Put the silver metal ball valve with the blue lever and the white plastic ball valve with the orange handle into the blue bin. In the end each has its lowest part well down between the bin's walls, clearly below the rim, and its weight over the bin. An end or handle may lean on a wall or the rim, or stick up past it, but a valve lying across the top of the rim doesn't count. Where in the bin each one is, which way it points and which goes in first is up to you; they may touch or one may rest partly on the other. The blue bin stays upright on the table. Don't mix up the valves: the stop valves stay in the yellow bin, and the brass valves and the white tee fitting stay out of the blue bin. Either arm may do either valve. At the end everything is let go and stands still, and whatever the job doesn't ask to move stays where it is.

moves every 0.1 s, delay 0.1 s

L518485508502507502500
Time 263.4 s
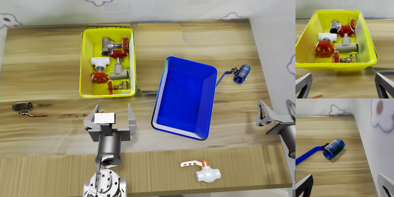C575 R607625282498539592600499502089e606610123 L482625277498538592600499502089e491611119

L539472515503514505500
L545470517502518506500
L538477515501516506500
L526490509499512506500
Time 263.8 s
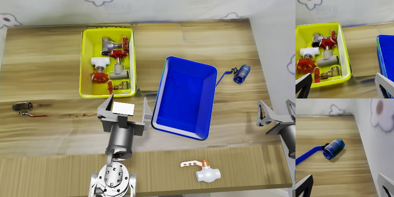C575 R607625282498539592600499502089e606610123 L495615282512536592599504485089e485613124

L527495509498512507500
L535496508497515507500
L528496508499513505500
L524495510500512506500
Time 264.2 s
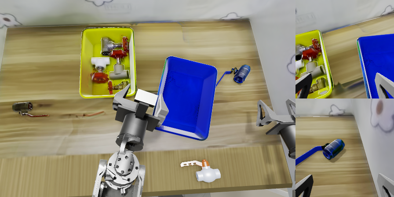C575 R607625282498539592600499502089e606610123 L507612286525540588594511468089e476615133

L530500510498514508500
L527503505497512506500
L524498510499512506500
L526501511498513508500
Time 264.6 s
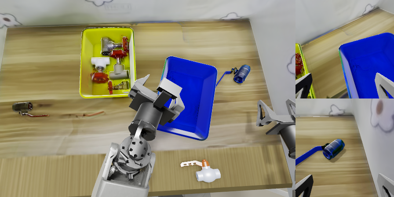C575 R607625282498539592600499502089e606610123 L517610290536543583587517453089e467616145

L525504506498512506500
L522499510499511506500
L526504510498513508500
L524505506497512507500
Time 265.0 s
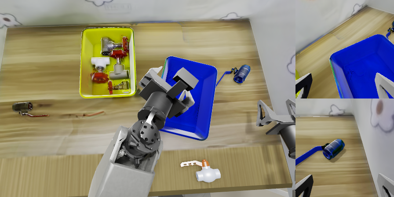C575 R607625282498539592600499502089e606610123 L527610293546549575576521439089e461616157

L520500512499511507500
L524503512498513509500e492495543
L522507506498511507500
L521501511499510506500
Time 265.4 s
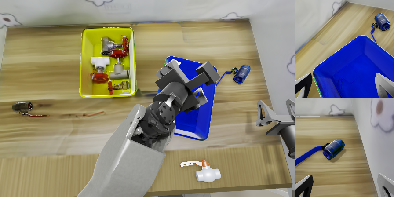C575 R607625282498539592600499502089e606610123 L538612296553556564562526426089e456614172

L527505509498513508500
L524508506497511507500
L522502512499510508500e501491541
L525505513498513510500
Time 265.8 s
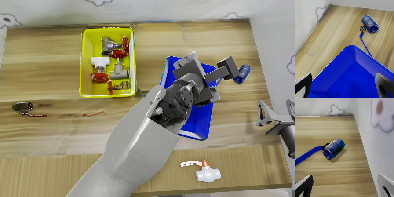C575 R607625282498539592600499502089e606610123 L548612299557561554549528417089e456612186

L521507507497510507500
L522504510498511507500e507489537
L527507512498513509500
L522507507498510507500
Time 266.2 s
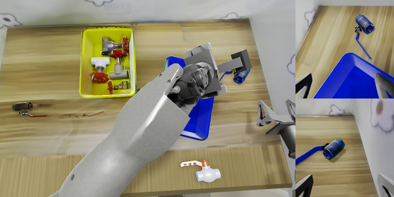C575 R607625282498539592600499502089e606610123 L556614303558569544533529410089e456608200

L524502509499510507500
L527506510498513509500
L534513511496516513500
L537506515497516512500e532478550
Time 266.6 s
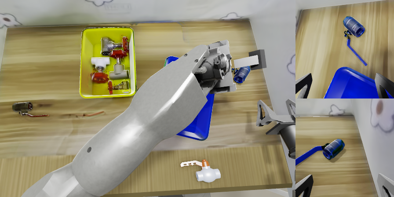C575 R607625282498539592600499502089e606610123 L566617305556577531515528405089e460602215

L538506515498517513500e537476548
L539507514498517513500
L536509510497516512500
L532510512498515513500
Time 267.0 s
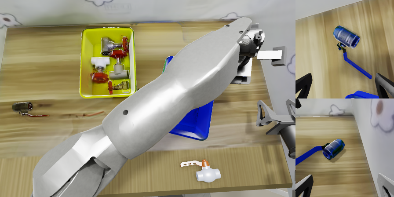C575 R607625282498539592600499502089e606610123 L580621309548586515488523403089e472593233

L529511512498514512500
L526510509498513511500
L519507506498509508500
L514509503498509508500
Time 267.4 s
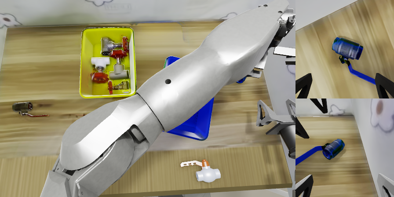C575 R607625282498539592600499502089e606610123 L591624313536593504467517407089e486583245

L512510501498510507500
L508513501498510507500
L506509501499507505500
L505507500499507505500
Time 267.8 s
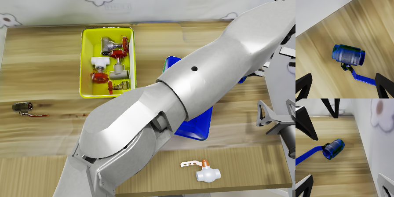C575 R607625282498539592600499502089e606610123 L596627314529596497455511412089e495578249

L503509499499507505500
L502510499498508505500
L502510498498508505500
L502509499499507505500
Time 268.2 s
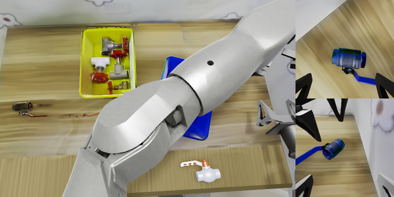C575 R607625282498539592600499502089e606610123 L598629314524597493445508417089e500575251

L501506499499504504500
L500504499
L497504499
L496505499
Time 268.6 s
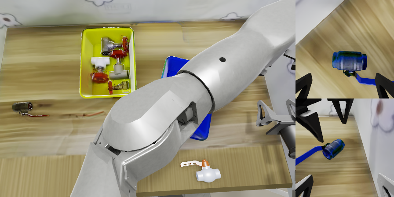C575 R607625282498539592600499502089e606610123 L600630314520598491441505419089e504574252

L496505499
L496505499
L497504499
L498503499
hold
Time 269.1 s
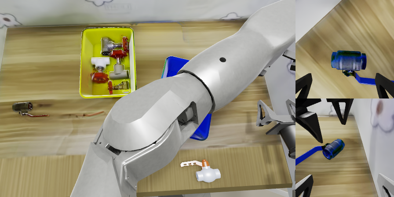C575 R607625282498539592600499502089e606610123 L599631314519598491441504420089e504574251

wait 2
L497514498500500501500
L495525496499501503500
L496523495499501503500
L500521494
L504516496500502500500
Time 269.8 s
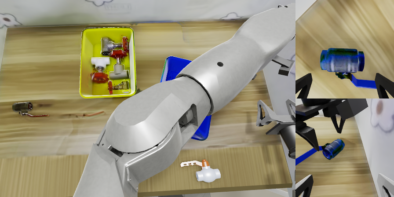C575 R607625282498539592600499502089e606610123 L596639313515598490440501420089e505575250

L504515496
L503512498
L502511499e503498501
L502510499e503498501
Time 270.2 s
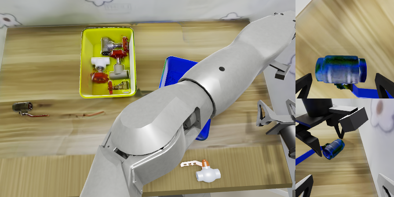C575 R607625282498539592600499502089e606610123 L597644313515598490439501421089e506576249

L502505499
L503502501
L504503502
L503504501
